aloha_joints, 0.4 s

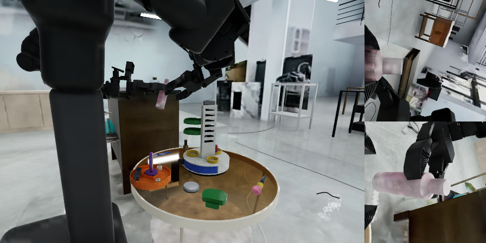R joints -49 -33 64 -100 -35 37 64, 327 64 319, -42 75 -51, 90 28 -33, 65. L joints 47 20 -6 -129 26 -10 -13, 323 136 347, 89 -45 -2, -43 -85 32, 39. Camera -2 -698 377, 44 87 -21, 89 -45 1
[0.819, 0.354, -0.100, -2.244, 0.452, -0.180, -0.229, 0.41, -0.853, -0.571, 1.109, -1.746, -0.604, 0.648, 1.125, 0.69]

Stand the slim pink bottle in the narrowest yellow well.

[0.775, 0.361, -0.148, -2.191, 0.423, -0.237, -0.245, 0.27, -0.853, -0.571, 1.109, -1.746, -0.604, 0.648, 1.125, 0.69]
